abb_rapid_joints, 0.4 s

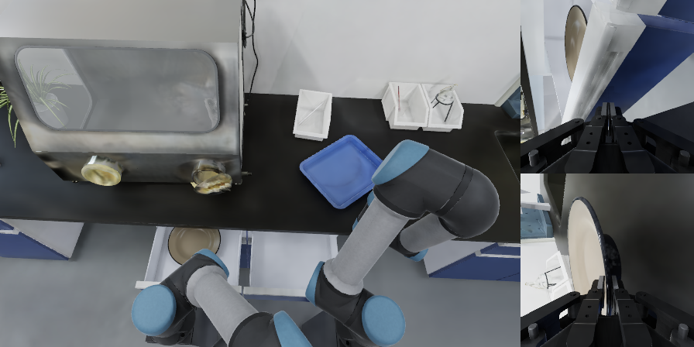R joints -212 -62 142 -226 -105 100, 481 -519 119, 54 -65 -54, -35 42 -84, 7. L joints -315 -46 151 -135 -89 -90, 74 177 -102, 62 60 -51, -36 -36 -86, 1. Camera -98 38 1069, 53 0 -85, 4 -100 2
T_ROB_R: MoveAbsJ [-212.0,-61.6,141.6,-226.0,-105.2,100.0], vmax, fine, tool0;
T_ROB_R: g_MoveTo 7.0;
T_ROB_L: MoveAbsJ [-315.0,-46.3,150.8,-135.1,-89.1,-89.7], vmax, fine, tool0;
T_ROB_L: g_MoveTo 1.2;

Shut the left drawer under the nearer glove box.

T_ROB_R: MoveAbsJ [-212.0,-61.9,141.7,-226.2,-105.3,100.1], vmax, fine, tool0;
T_ROB_R: g_MoveTo 0.0;
T_ROB_L: MoveAbsJ [-310.5,-46.1,153.0,-139.7,-85.4,-87.1], vmax, fine, tool0;
T_ROB_L: g_MoveTo 0.1;
